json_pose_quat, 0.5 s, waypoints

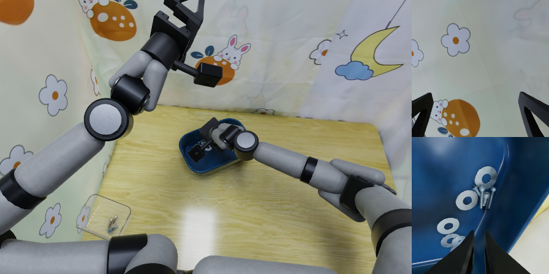R 484 99 69, 39 21 -90, 57 71 42, 10. L 454 143 547, 92 -39 8, 23 34 -91, 89. Camera 9 79 830, 53 4 -84, 8 -100 0
{"right": {"position": [0.484, 0.099, 0.069], "rotation": [0.150, 0.340, 0.912, 0.172], "gripper": 0.010}, "left": {"position": [0.454, 0.143, 0.547], "rotation": [0.524, -0.250, 0.630, -0.516], "gripper": 0.089}}

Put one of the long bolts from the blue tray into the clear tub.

{"right": {"position": [0.502, 0.117, 0.019], "rotation": [0.081, 0.329, 0.917, 0.211]}}
